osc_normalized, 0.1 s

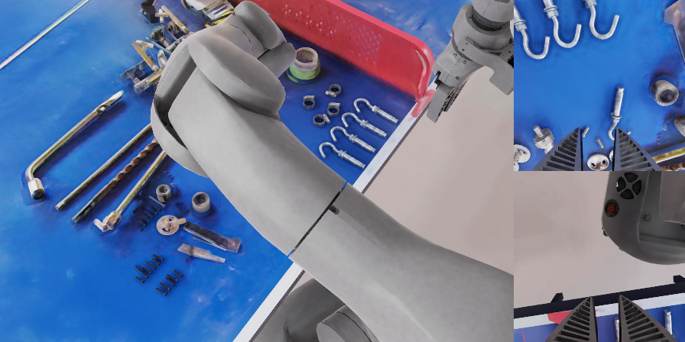R 448 -257 78, 12 4 -99, -21 98 1, 27. L 604 95 64, 28 0 -96, -2 100 0, 38. Camera -38 482 1055, 47 -33 -82, -57 -82 0

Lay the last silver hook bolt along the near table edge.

[0.000, 0.000, 0.000, 0.000, 0.000, 0.000, 0.53, -0.018, 0.030, -0.020, -0.001, 0.011, -0.023, 0.37]
